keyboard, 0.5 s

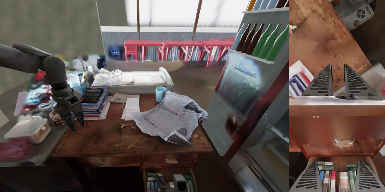R 138 686 285, -1 62 78, 100 0 2, 119. L -348 472 431, 0 100 0, -55 0 -83, 37. Base. Camera 551, 0 54 84, 100 -1 0

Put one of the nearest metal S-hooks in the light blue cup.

L> d8 f31 s5 z2
